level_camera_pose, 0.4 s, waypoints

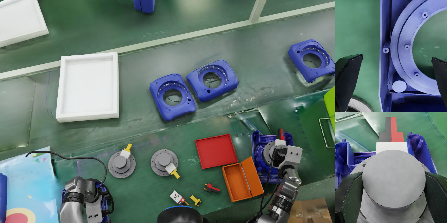R 458 1044 302, 17 55 82, 98 0 -20, 52. L -265 1082 102, 4 98 -21, -98 0 -20, 68. Camera 1167, 0 91 42, 100 0 0
R614761326517555582598500480052 L434771275504598479402500480068

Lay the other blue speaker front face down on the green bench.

R614762326517554583598498480011 L434770276504598480402500480068
